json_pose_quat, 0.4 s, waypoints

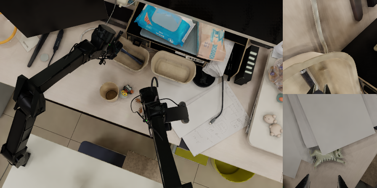R 324 -186 80, 16 -30 -94, -88 -47 0, 32. L 562 89 40, 51 -25 -82, 73 -37 57, 10. Camera 174 -139 1044, 22 7 -97, 33 -94 0
{"right": {"position": [0.324, -0.186, 0.080], "rotation": [0.087, 0.845, -0.506, 0.147], "gripper": 0.032}, "left": {"position": [0.562, 0.089, 0.040], "rotation": [0.252, 0.811, 0.502, 0.161], "gripper": 0.010}}

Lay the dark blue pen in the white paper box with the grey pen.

{"right": {"rotation": [0.086, 0.846, -0.506, 0.146], "gripper": 0.033}, "left": {"position": [0.562, 0.087, 0.038], "rotation": [0.258, 0.810, 0.501, 0.161], "gripper": 0.000}}
